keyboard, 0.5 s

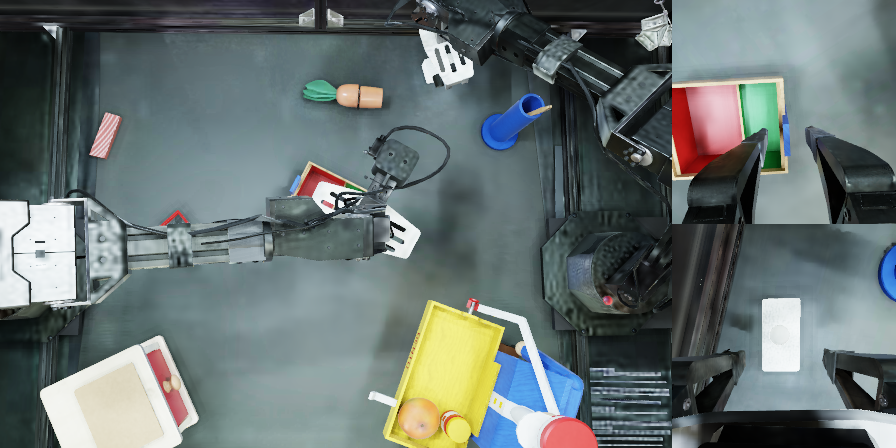R 201 783 360, 26 97 5, 25 -1 -97, 63. L 68 757 95, 13 96 24, 89 -1 -45, 30. Camera 835, 4 99 11, 100 -4 0

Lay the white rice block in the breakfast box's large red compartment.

R> d3 f17 w2
